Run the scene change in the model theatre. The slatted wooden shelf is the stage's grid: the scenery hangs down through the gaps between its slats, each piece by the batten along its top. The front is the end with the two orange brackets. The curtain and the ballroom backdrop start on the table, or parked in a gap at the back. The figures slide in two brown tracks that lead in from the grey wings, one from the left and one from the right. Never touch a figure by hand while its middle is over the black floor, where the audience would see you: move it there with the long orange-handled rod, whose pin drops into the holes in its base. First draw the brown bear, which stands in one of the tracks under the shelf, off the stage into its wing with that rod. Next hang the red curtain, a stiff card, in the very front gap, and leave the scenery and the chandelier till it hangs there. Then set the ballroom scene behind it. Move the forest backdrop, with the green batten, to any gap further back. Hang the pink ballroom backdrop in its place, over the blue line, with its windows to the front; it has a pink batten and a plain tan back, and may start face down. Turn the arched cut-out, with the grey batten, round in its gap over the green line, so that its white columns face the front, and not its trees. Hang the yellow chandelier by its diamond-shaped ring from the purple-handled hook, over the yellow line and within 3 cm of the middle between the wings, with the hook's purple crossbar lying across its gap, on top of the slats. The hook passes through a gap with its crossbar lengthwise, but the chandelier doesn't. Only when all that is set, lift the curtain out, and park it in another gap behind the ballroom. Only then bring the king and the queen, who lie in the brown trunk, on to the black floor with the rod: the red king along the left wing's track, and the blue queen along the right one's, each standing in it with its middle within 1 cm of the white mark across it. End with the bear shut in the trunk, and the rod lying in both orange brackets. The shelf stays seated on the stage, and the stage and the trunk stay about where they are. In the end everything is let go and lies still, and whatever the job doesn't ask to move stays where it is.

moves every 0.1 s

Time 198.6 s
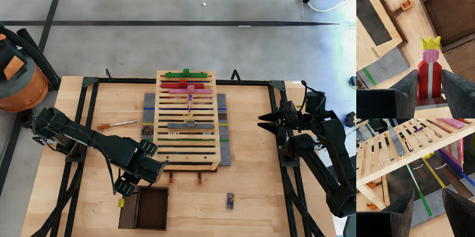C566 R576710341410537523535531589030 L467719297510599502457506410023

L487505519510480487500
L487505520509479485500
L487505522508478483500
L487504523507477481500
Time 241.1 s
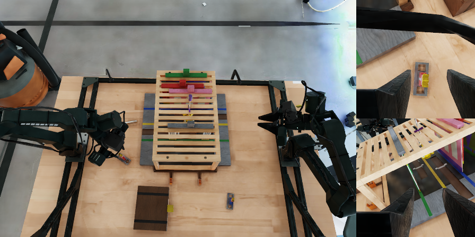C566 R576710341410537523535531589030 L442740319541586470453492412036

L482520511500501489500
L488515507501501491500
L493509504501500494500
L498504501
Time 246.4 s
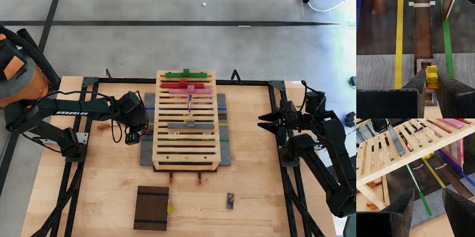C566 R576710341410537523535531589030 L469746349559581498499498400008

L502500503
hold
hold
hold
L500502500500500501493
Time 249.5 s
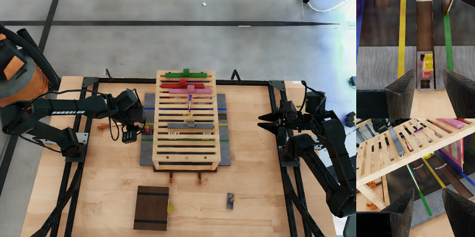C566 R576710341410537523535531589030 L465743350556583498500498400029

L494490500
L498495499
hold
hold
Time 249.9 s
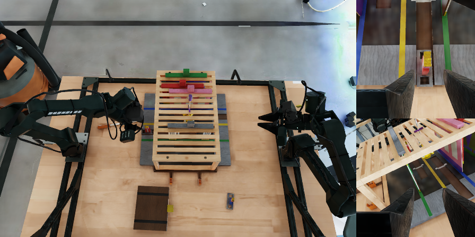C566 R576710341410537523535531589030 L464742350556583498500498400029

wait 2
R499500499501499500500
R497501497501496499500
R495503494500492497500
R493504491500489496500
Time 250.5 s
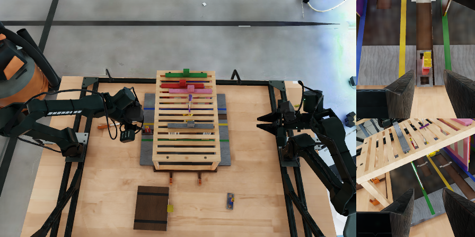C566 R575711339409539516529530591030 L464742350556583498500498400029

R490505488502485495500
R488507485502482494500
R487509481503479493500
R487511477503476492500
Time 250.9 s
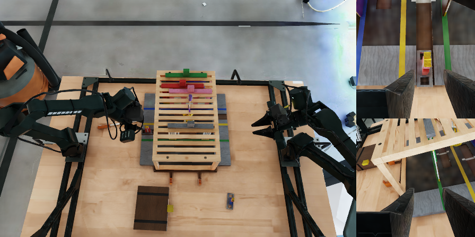C566 R571714334411545497510527596030 L464742350556583498500498400029

R486513474504474492500
R487515470505472492500
R488517466506470492500
R490519463506469492500
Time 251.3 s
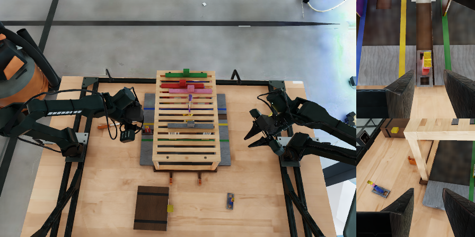C566 R565720320427558464471522593030 L464742350556583498500498400029

R493522461507468493500
R496523459508467493500
R500523458508468494500
R503523458508468495500
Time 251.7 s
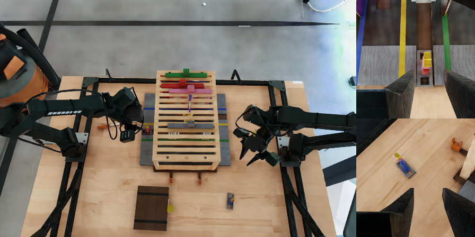C566 R563729306452568445439519577030 L464742350556583498500498400029

R507524460508469496500
R510523463507471496500
R513522466507473497500
R514520470506475498500
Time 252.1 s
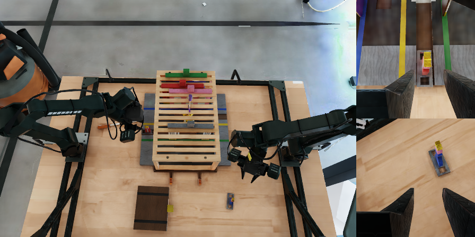C566 R568739290484576437412518544030 L464742350556583498500498400029

R514518474505479499500
R512514480504483499500
R509511486503488499500
R505506492502493500500
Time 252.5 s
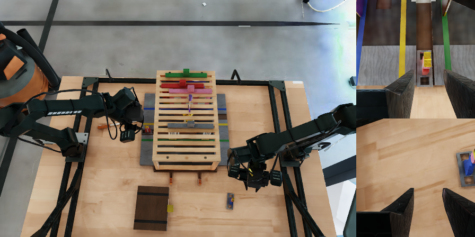C566 R572744283498579439405517526030 L464742350556583498500498400029

R502503496501497500500
hold
hold
hold
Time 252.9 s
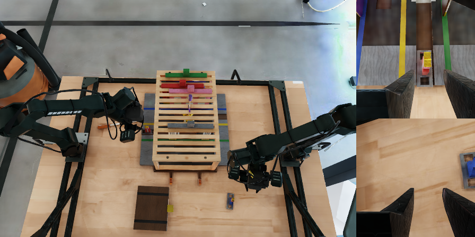C566 R572745282499580440404517524030 L464742350556583498500498400029

hold
R483500497501498505500
R451501492504496515500
R441502490504496518500
R466501494502498510500
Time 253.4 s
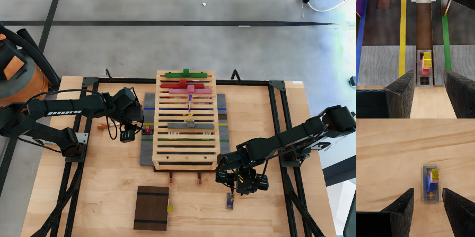C566 R556745280488581443402500520030 L464742350556583498500498400029

R492501498
hold
hold
hold
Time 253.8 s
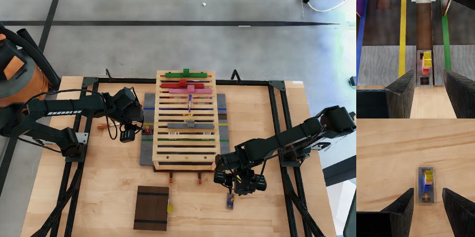C566 R555746280488581443402500520030 L464742350556583498500498400029

hold
R498504497
R498507494
R498509493
R498508494
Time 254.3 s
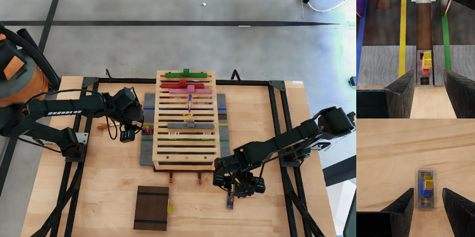C566 R555748277489581443402500520030 L464742350556583498500498400029

R498507495
R498506496
R499506496
R500506496
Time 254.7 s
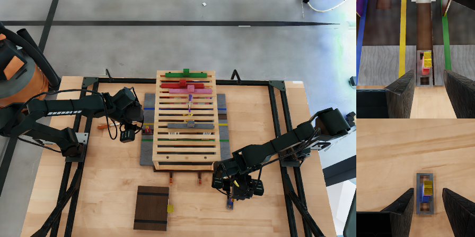C566 R554751276488581443402500520030 L464742350556583498500498400029

R500505497
R499504497
R500504497
R499504498
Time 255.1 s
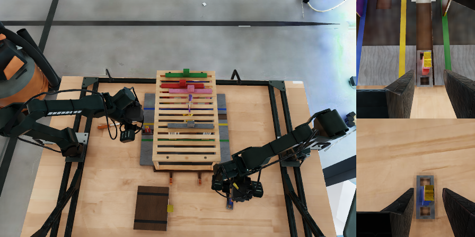C566 R554752274488581443402500520030 L464742350556583498500498400029

R500504498
R500503498
R500504499
R500503499
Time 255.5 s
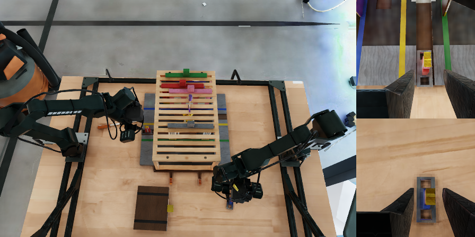C566 R554754273489581443402500520030 L464742350556583498500498400029

R500501500501500500470
R500500500500501500470
R499500500500501501482
R500500500500500501493
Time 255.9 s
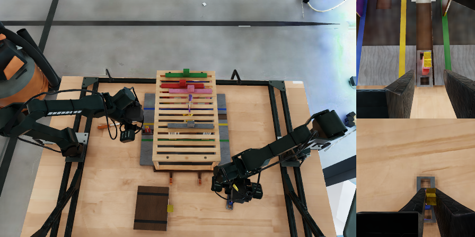C566 R554754273488581443402500520008 L464742350556583498500498400029

R500500500500500500493
R500500500500500500493
R500495500
R501490500
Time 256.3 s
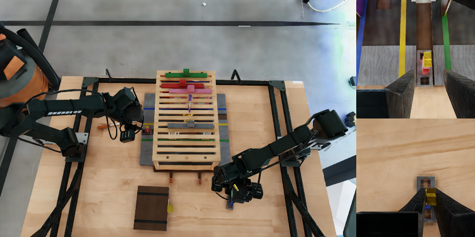C566 R554753273488581443402500520008 L464742350556583498500498400029

R500492500
R499497500
hold
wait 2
R503497503
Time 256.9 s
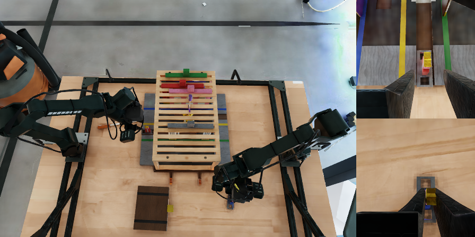C566 R554751274488581443402499520008 L464742350556583498500498400029

R512493513500500498493
R525488524501500497493
R537484531500500496493
R547484533499501496493
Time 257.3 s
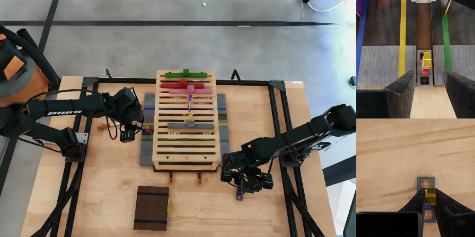C566 R565746283491582443402503521008 L464742350556583498500498400029

R552487531499501496493
R552490526498501496493
R547494519498501496493
R537497512498501497493
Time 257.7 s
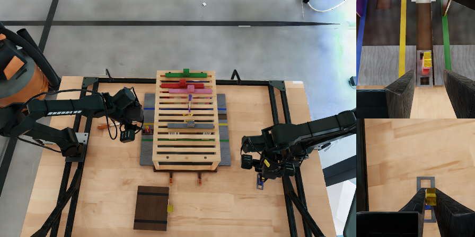C566 R584742292494581441403509522008 L464742350556583498500498400029

R524499506
R510500503
R502500501
hold
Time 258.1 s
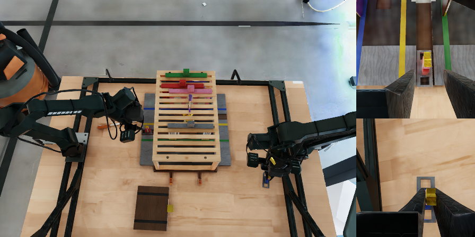C566 R588742293494580441403509522008 L464742350556583498500498400029

hold
hold
R495500502499503500493
R482501509500510500493
R464501520502520501493
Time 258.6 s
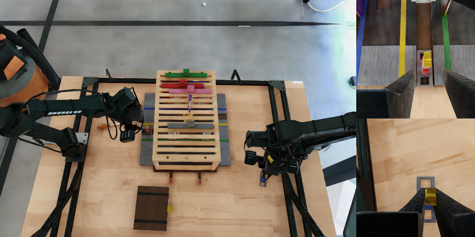C566 R584742295489580441405509531008 L464742350556583498500498400029

R449502533504529501493
R441503549504536501493
R439503566504541502493
R443504581504544502493
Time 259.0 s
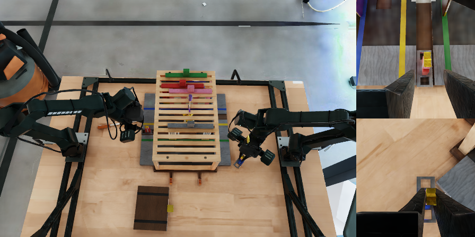C566 R562743317462583459432505574008 L464742350556583498500498400029

R452504591504545502493
R466505596503544502493
R480506594502541503493
R491505584502535503493
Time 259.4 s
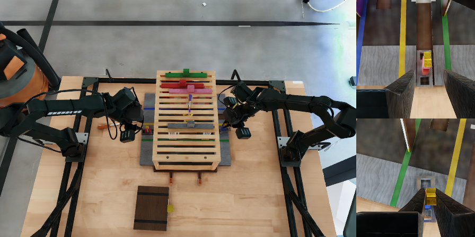C566 R551745350445583488479501598008 L464742350556583498500498400029

R498504565501527502493
R501502539501516501493
R501501516501506500493
R499500503
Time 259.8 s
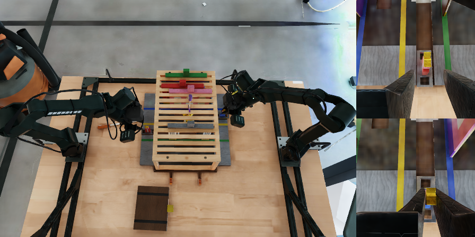C566 R551746368443582503505499600008 L464742350556583498500498400029

hold
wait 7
R500502500
R501504501500500501493
R500504501
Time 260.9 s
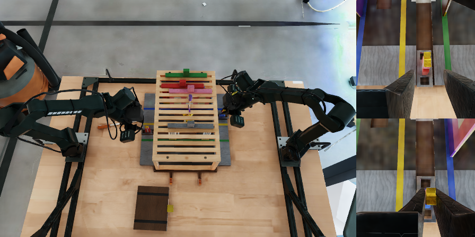C566 R551747368442582504505499600008 L464742350556583498500498400029

hold
R500502499
R500503500
R500504500
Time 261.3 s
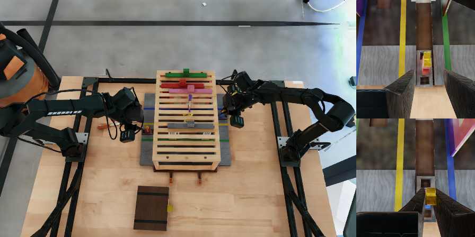C566 R551748368442581504504499600008 L464742350556583498500498400029

R500502500
R500502500
R500503500
R500504500
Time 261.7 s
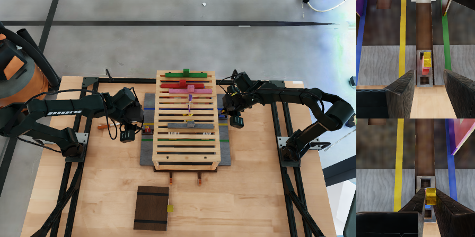C566 R551749368442581504504499600008 L464742350556583498500498400029

R500503499
R500502499500500500523
R500500500501500500523
R500499500501500501519
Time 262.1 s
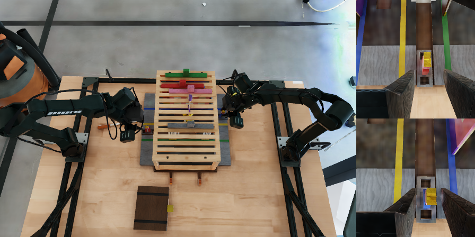C566 R551750368442581504504498600028 L464742350556583498500498400029

hold
hold
hold
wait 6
R503495500
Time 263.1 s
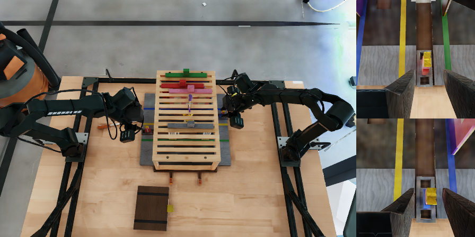C566 R551750368441581504504498600030 L464742350556583498500498400029

R508491500
R509488500
R509488500
R509488500
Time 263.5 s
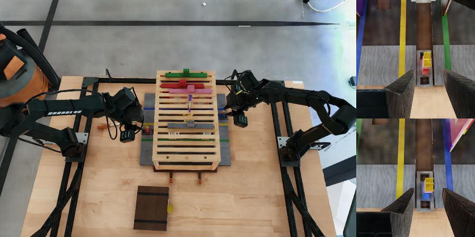C566 R554745368441581504505498600030 L464742350556583498500498400029

R509488500
R507490501
R503494500
R501498500
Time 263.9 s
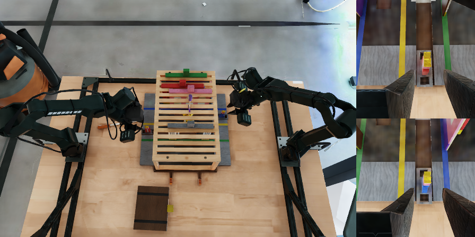C566 R557742368441581504505498600030 L464742350556583498500498400029

hold
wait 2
L497501503
L490503509501499501500
L478508515501498503500
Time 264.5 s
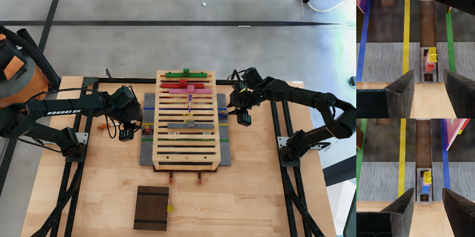C566 R557742368441581504505498600030 L461742352556583499501499400029

L467511519501497504500
L458514520501497504500
L452515519501496504500
L449516515500496504500
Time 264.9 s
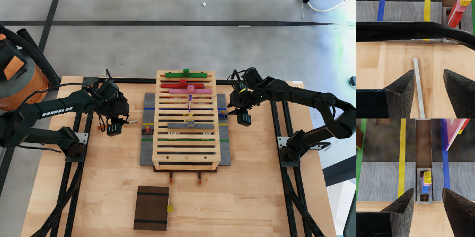C566 R557742368441581504505498600030 L445747360552586503506500400029

L449516510499495503500
L452516503499495502500
L457516497499496501500
L463514494500496500500
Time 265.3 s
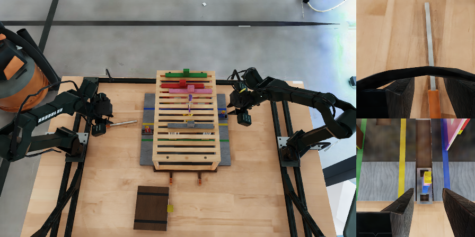C566 R557742368441581504505498600030 L426752361550586505512498401029

L470512492500496499500
L477510492500496499500
L485507493
L492504495500498499500
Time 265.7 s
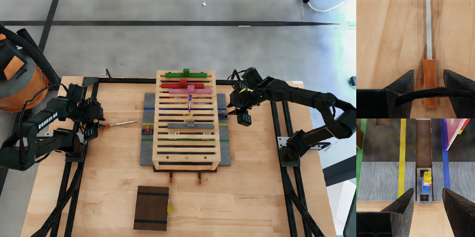C566 R557742368441581504505498600030 L418755359551586507516499401029

L497502498
hold
hold
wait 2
L502504499
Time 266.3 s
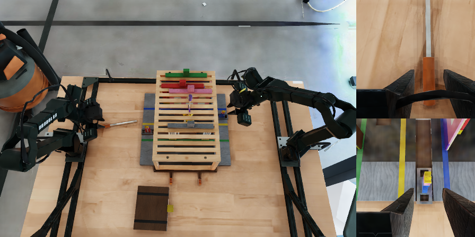C566 R557742368441581504505498600030 L418756358552585508517498402029

L504507500
L504508500
L504507500
L503507500
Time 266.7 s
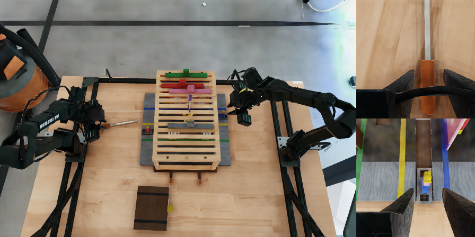C566 R557742368441581504505498600030 L420759358552585508517498402029

L503505500500501500500
L503505500
L503505500
L502504501
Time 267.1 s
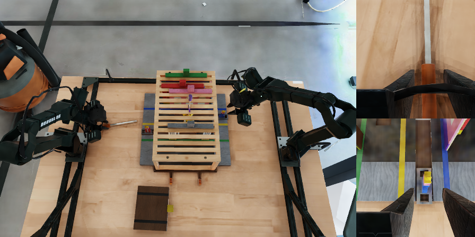C566 R557742368441581505505498600030 L421761358552585507516498401029

L502504501
L503504501
L502504500
L501501500500500500470
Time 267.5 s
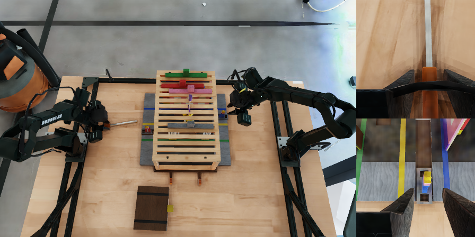C566 R557742368441581505505498600030 L422762358552585507516498401024

L500500500500500500470
L500500500500500500482
L499500500500500501487
L499500500500500501487
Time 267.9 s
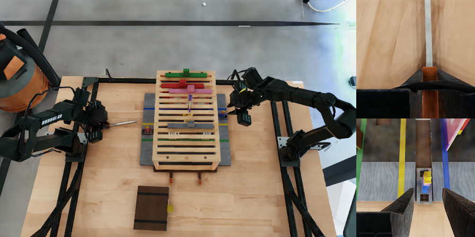C566 R557742368441581505505498600030 L422762358552585507516498401014

L500499501500500500487
L500494500
L500488500
L500491500
